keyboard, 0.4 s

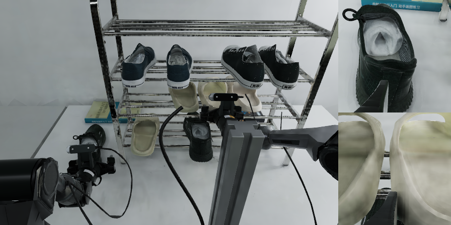R 173 444 696, -2 20 98, 100 1 2, 84. L -249 574 565, -7 38 92, 100 -2 9, 93. Camera 678, 0 56 83, 100 0 0

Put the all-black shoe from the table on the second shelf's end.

R> d2 r8 s10 x41 L> a33 f1 w4 k1 q4
